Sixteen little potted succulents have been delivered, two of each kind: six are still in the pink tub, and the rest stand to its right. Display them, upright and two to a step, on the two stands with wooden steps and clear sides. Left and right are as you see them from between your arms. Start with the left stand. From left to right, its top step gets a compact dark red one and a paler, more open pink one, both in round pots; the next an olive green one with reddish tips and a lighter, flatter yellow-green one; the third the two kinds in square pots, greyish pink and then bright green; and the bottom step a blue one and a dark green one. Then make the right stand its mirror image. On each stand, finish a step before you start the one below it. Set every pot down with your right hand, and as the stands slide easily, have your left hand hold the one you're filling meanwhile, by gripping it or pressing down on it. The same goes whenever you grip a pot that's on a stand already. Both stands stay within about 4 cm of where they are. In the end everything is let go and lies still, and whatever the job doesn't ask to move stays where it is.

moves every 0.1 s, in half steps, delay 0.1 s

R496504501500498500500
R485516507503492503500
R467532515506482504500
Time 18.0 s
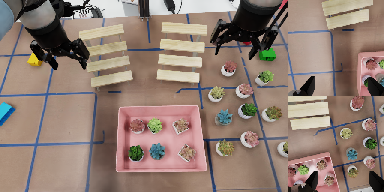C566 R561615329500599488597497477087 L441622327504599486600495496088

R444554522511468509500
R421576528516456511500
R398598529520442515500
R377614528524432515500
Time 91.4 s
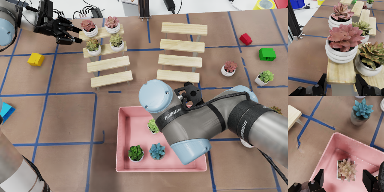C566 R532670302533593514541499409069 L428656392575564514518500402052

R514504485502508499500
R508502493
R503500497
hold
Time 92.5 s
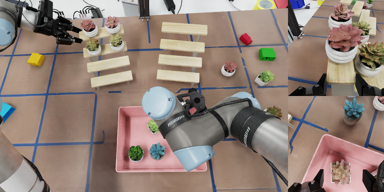C566 R534673299534593514536500407069 L428656392575564514518500402052

R500550500
R500552500499494498500
R500546500
R498546501
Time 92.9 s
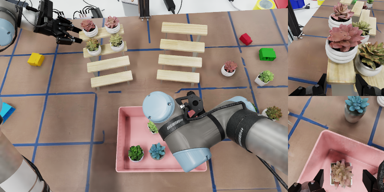C566 R534679299535593514538500407069 L428656392575564514518500402052

R498546501
R498548501
R499550498
R499550498
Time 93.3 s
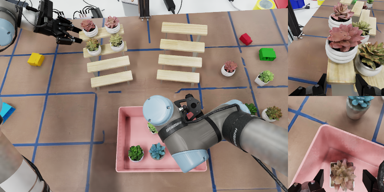C566 R534684299535593514539500408069 L428656392575564514518500402052

R499552498
R499548498
R500540500
R500534500
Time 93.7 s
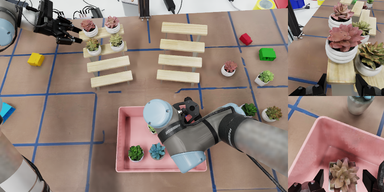C566 R534690299535593514539500408069 L428656392575564514518500402052

R500524500500498500460
R500516500500498500460
R500510500500498500460
R500506500
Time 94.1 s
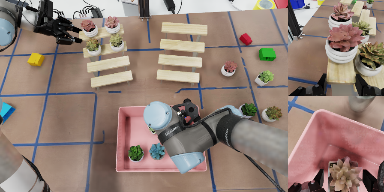C566 R534693299534593515539500408064 L428656392575564514518500402052

R500504500500500500460
R499504498500500500460
R499502498500500500460
R499502498500500500460
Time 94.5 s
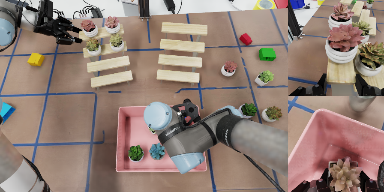C566 R534693299534593515540500408051 L428656392575564514518500402052

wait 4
R499478498
R499452498
R499406498
R498364501
R498334501
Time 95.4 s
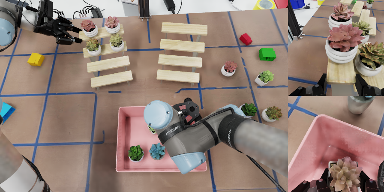C566 R534689299534593515539500408051 L428656392575564514518500402052

R498316501
R500354500
R499396498
R499438498
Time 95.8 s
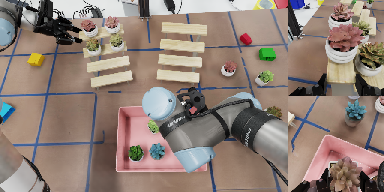C566 R534670299534593515539500408051 L428656392575564514518500402052

R497468499
R498482501
R498490501
R498494501
